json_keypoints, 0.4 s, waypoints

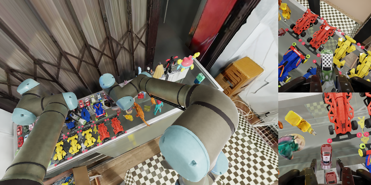R 510 7 61, -1 0 -100, 16 99 0, 41. L 499 252 132, -31 -26 -91, -64 76 0, 26. Camera 124 18 897, 44 -20 -88, -41 -91 0
{"right": {"points": [510.9, 7.1, 180.8, 505.2, -23.6, 60.9, 515.2, 37.0, 60.7]}, "left": {"points": [536.5, 283.0, 241.6, 484.8, 269.1, 131.7, 514.2, 234.3, 131.8]}}

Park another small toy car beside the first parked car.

{"right": {"points": [511.3, 8.3, 135.1, 505.2, -22.5, 15.2, 515.9, 38.2, 15.0]}, "left": {"points": [536.5, 283.0, 241.6, 493.0, 259.4, 131.8, 506.0, 243.9, 131.8]}}
